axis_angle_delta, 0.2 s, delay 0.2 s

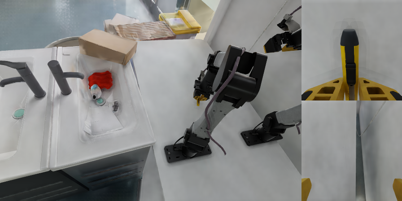R 279 -243 293, 44 -1 -90, 1 -100 2, 94. L 239 53 42, -1 1 -100, -43 -90 -1, 13. Camera -166 470 652, 56 -22 -80, -22 -97 11

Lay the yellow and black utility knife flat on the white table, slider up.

right position: 0.0 0.0 0.0
left position: -0.1 0.0 -1.3; rotation: 0.25 0.89 0.39 0.3; gripper: 0.0
